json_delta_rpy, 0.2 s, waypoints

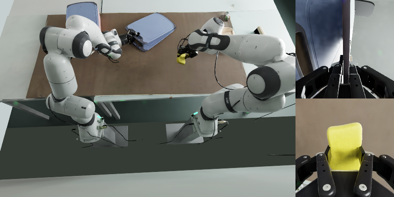R 376 -255 104, 5 37 -93, -14 -92 -37, 51. L 615 49 77, 52 -84 -17, 13 -12 98, 9. Camera -289 23 1041, 36 -2 -93, -4 -100 1

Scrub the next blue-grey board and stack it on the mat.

{"right": {"position": {"x": -0.7, "y": 0.0, "z": -1.9}, "rotation": {"roll": 0.3, "pitch": 0.1, "yaw": -0.7}, "grip": 0.13}, "left": {"position": {"x": -5.8, "y": -7.5, "z": -5.3}, "rotation": {"roll": 0.3, "pitch": -0.7, "yaw": -1.1}, "grip": 0.00}}
